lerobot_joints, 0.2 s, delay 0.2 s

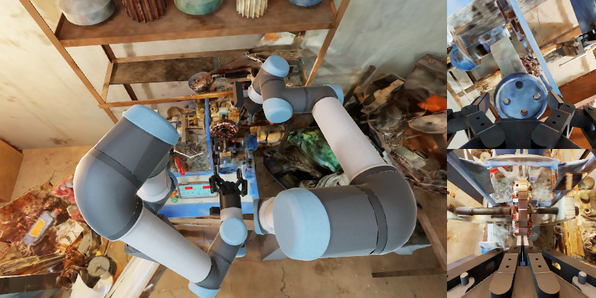R joints -180 -105 125 -109 -70 -89, 356 -89 222, -1 34 -94, 100 0 -1, 1. L joints -304 -78 132 -54 -34 -332, 180 -30 170, 100 1 0, 0 89 46, 85. Camera -200 -5 1027, 48 -1 -88, -6 -100 -1
{"right_j1.pos": -179.6, "right_j2.pos": -105.2, "right_j3.pos": 124.6, "right_j4.pos": -109.0, "right_j5.pos": -69.9, "right_j6.pos": -89.5, "right_grip.pos": 2, "left_j1.pos": -304.0, "left_j2.pos": -77.5, "left_j3.pos": 131.7, "left_j4.pos": -54.4, "left_j5.pos": -34.1, "left_j6.pos": -332.2, "left_grip.pos": 100}

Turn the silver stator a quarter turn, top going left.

{"right_j1.pos": -178.2, "right_j2.pos": -105.4, "right_j3.pos": 122.9, "right_j4.pos": -107.9, "right_j5.pos": -69.9, "right_j6.pos": -88.1, "right_grip.pos": 0, "left_j1.pos": -304.0, "left_j2.pos": -77.5, "left_j3.pos": 131.7, "left_j4.pos": -54.4, "left_j5.pos": -34.1, "left_j6.pos": -332.2, "left_grip.pos": 100}
